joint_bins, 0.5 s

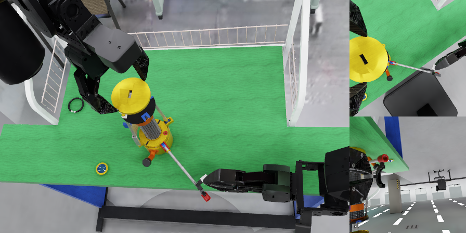R joints -21 -59 46 -81 71 -67 -42, 318 -136 139, 2 99 -12, 12 12 99, 7. L joints -93 29 -88 -101 18 37 -84, 444 15 285, -13 -20 -97, -84 54 0, 80. Camera 160 -200 874, 38 19 -91, 10 -98 -16

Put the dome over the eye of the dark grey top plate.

124 134 129 133 127 126 132 0 128 128 128 128 128 128 128 106
